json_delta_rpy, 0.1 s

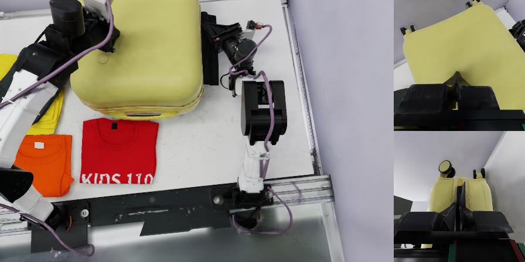R 568 -238 128, 92 39 0, 0 0 -100, 8. L 492 22 255, 74 -42 -53, -49 -87 0, 0. Camera 66 -159 885, 20 -2 -98, -10 -100 0

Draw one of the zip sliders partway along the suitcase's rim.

{"right": {"position": {"x": 1.8, "y": 0.5, "z": 0.1}, "grip": 0.09}, "left": {"position": {"x": 0.6, "y": 0.0, "z": 1.0}, "rotation": {"roll": -0.1, "pitch": -0.1, "yaw": 0.0}}}
